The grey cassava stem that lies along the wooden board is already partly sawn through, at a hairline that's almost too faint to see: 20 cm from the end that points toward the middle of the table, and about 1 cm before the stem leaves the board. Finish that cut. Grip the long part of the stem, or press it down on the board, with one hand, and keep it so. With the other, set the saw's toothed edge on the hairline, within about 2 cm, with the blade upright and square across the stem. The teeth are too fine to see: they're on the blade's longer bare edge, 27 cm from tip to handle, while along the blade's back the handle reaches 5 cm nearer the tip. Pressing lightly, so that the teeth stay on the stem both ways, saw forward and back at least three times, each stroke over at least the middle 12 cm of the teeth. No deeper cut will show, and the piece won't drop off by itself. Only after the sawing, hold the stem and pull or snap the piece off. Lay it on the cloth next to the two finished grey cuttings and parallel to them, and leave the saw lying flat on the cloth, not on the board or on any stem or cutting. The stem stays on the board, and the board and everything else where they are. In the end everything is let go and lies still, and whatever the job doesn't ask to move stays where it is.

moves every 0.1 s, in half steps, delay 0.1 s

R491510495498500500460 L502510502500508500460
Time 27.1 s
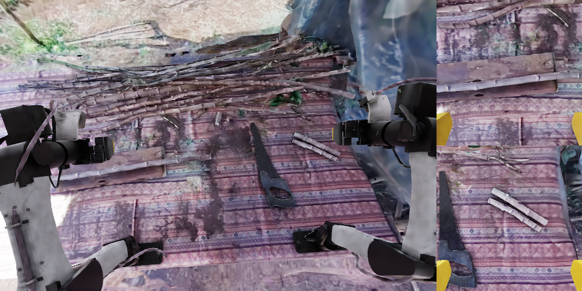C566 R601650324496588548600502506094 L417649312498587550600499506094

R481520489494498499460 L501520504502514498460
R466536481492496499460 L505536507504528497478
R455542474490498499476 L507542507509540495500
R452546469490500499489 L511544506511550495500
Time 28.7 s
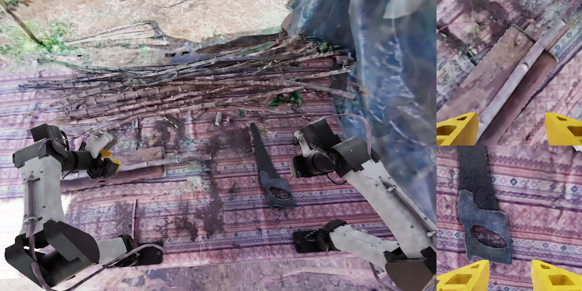C566 R570684307494598518598502520032 L419683316545582536571491430051

R451558473486504498500 L510550513519554492500
R451558473486504498500 L508550513519554490500
R453554474486504498500 L506546513517550490500
R464538479490504501500 L504526513517538492500
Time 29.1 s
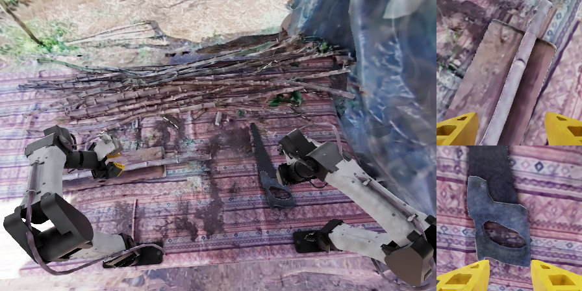C566 R562694302496599510598502522032 L420694317556579524550491414051

R468530482490504501500 L500514516521532495500
R470528484492504503500 L499506520521528497500
R470530484492502501500 L499508522519526494500
R476526483492502501500 L499506520515522494500
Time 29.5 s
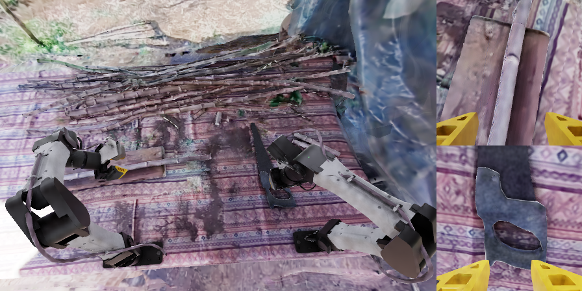C566 R557700300497600505598501522032 L421701317562577516533493406051

R478520487494502501500 L501502520515518496500
R481516489494502503500 L501498520515516496500
R481516489494502503500 L500496518513514496500
R483516488494502501500 L500498518511512495500
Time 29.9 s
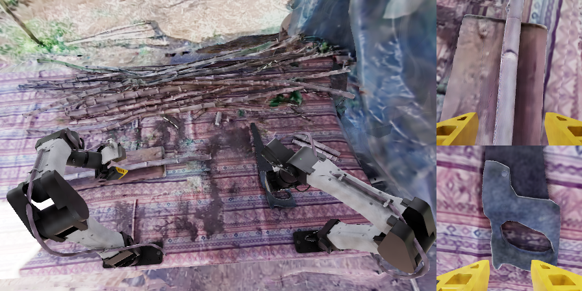C566 R555702299497600503598502522032 L420703318563576513525495403051

R481516487494500501500 L500500518511512495500
R483514490 L502500518511510495500
R487510492 L502496516511508495500
R491506493 L502492516508506497500
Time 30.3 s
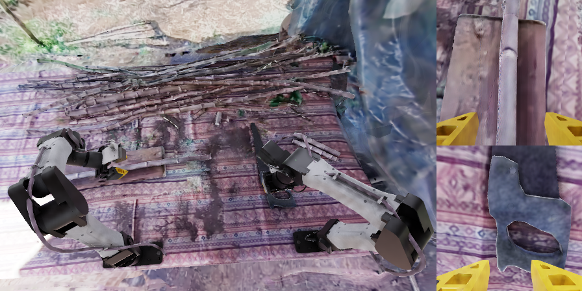C566 R553704298498600501597502523032 L420705318564576511521495402051

R493504495 L502490516508504497500
R493504495 L502488516508502497500
R495504495 L502490514506502497500
R496502497 L502490514506502497500
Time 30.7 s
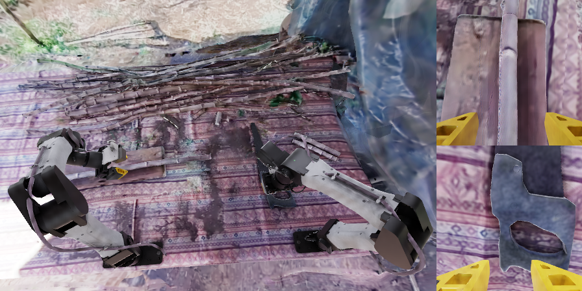C566 R553705297497600501597503522032 L420704318564576511520497402051

R498502498 L502492512506502497500
L505494509504500497500
L503496504
L501496504
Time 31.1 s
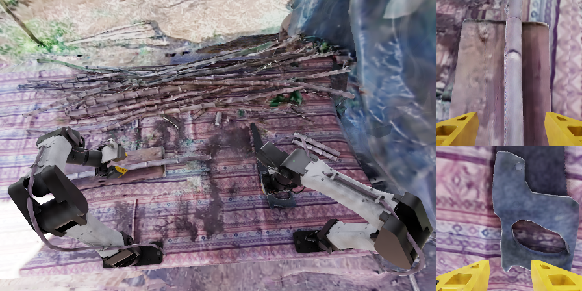C566 R552705297497600500598503522032 L420704320565575512520499402051

hold
hold
hold
hold
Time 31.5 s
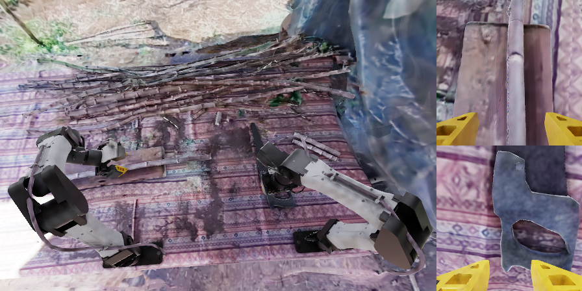C566 R552705297497600500598503522032 L420703320566574513520499402051

R499520494 L512514500
R496540487500502500500 L526524499
R498554482 L537536495
R500554484 L540538487492496497500
R502542488 L532528488492494497500
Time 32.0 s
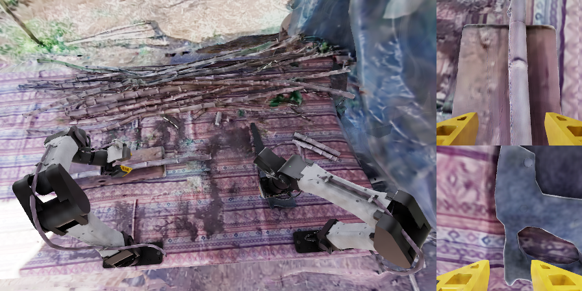C566 R551713295496600501597504522032 L425708321565575512518501402051

R501534494 L526520489494494497500
R500530498 L523518491496496497500
R502528500 L521516491
R502524498 L519514490
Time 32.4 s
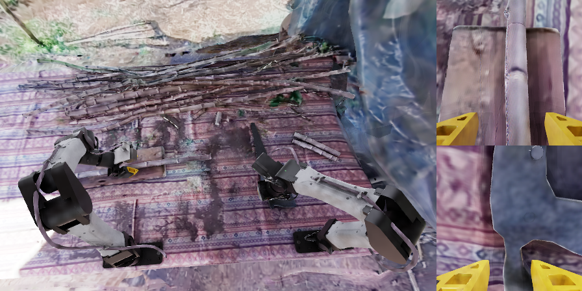C566 R551719294496600501598504521032 L428711321566574512518500402051

R502514500 L513510490496496497500
R502510502 L513512490496496499500
R499510506 L513514490
R499512508 L515516490496496499500
